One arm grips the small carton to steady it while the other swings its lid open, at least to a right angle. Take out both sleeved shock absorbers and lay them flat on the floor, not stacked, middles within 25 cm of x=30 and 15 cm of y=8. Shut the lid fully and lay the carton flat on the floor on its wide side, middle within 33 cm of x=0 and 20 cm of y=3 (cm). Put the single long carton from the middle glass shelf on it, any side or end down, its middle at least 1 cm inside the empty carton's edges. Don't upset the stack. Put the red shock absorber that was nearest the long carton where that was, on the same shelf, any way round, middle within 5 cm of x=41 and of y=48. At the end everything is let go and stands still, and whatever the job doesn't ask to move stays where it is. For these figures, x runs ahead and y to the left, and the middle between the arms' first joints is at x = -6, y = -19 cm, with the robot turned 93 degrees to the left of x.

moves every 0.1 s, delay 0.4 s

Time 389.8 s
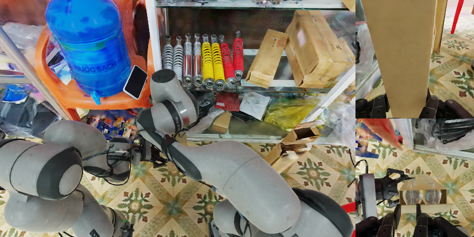C556 R486691356499600503599500512029e554615256 L488744355590541513514501401053e414612291

R500517514 L502507500
R501517504 L502507500
R502515496 L502507500
R504511488 L502507500
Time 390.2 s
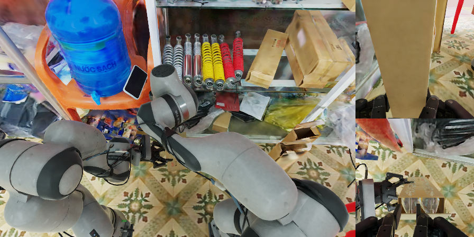C556 R486691361500600501599500515029e553613260 L489744355590541513514501401053e414612291

R504508481 L502507500
R505504473 L502507500
R506502468 L502507500
R506500464 L502507500
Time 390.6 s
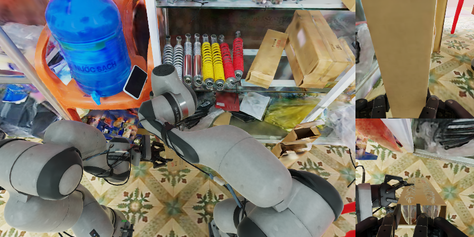C556 R486696362500600499599500515029e553613263 L489744355590541513514501401053e414612291

R507500463 L502507500
R508501463 L502507500
R509502464 L502507500
R509502468 L502507500
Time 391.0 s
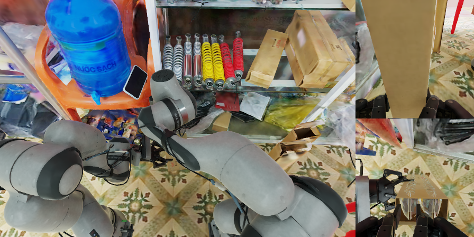C556 R486697356501600500599499517029e554614258 L489744355590541513514501401053e414612291

R508502471 L502507500
R507502478 L502507500
R505502483 L502507500
R503499493 L502507500
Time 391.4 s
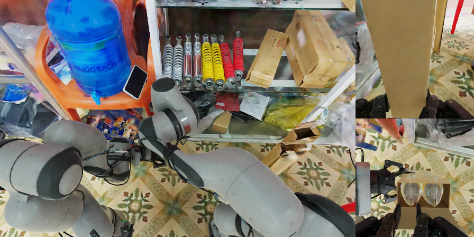C556 R487696349500600501598499517029e556616251 L489744355590541513514501401053e414612291

R502497500498502501500 L502507500
R500493507498502501500 L502507500
R499491513498502501500 L502507500
R498489516 L502507500
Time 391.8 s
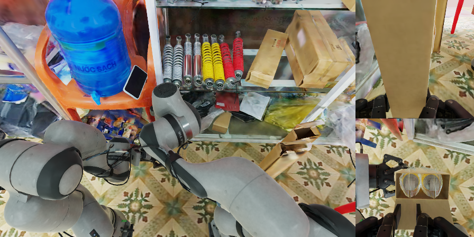C556 R488696346500600502598499517029e558617248 L489744355590541513514501401053e414612291

R499492514 L502507500
R499489517 L502507500
R499486521 L502507500
R500488517 L502507500
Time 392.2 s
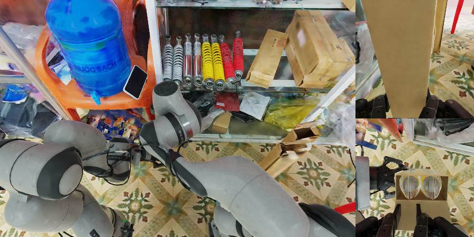C556 R488695348499600503599500516029e557617249 L489744355590541513514501401053e414612291

R501491511497500499500 L502507500
R503495504496500498500 L502507500
R504497500497500498500 L502507500
R504497499497500498500 L502507500
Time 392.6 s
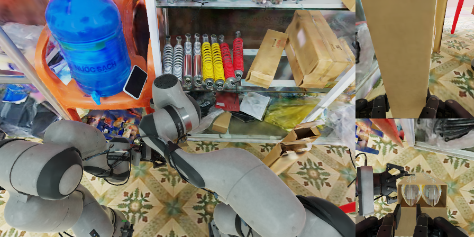C556 R487692354498600503599501515029e556616252 L489744355590541513514501401053e414612291

R505497499497500498500 L502507500
R505497498497500498500 L502507500
R505498499 L502507500
R505498499 L502507500
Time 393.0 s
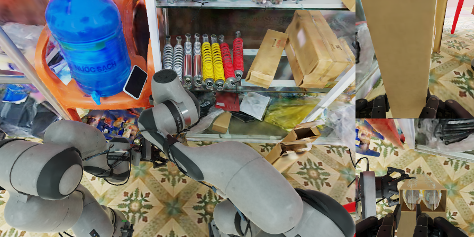C556 R486691355498600502599501515029e555615254 L489744355590541513514501401053e414612291

R505498499 L502507500
R505498499 L502507500
R505498499 L502507500
R503498500 L502507500
R502498500 L502507500
L502507500
